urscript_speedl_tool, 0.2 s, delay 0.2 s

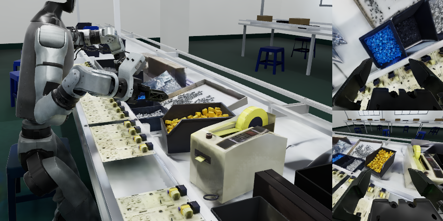R -33 234 814, 70 30 64, 67 4 -75, 82. L -161 341 1358, 29 95 -7, -18 -1 -98, 81. Camera 467, 0 33 95, 100 0 0

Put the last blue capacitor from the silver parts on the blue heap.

speedl(in_tool([0.000, 0.000, 0.000, 0.00, 0.00, 0.00]), a=5) # right
rq_move(0) # right
speedl(in_tool([0.001, 0.004, 0.000, 0.02, 0.00, 0.02]), a=5) # left
rq_move(1) # left
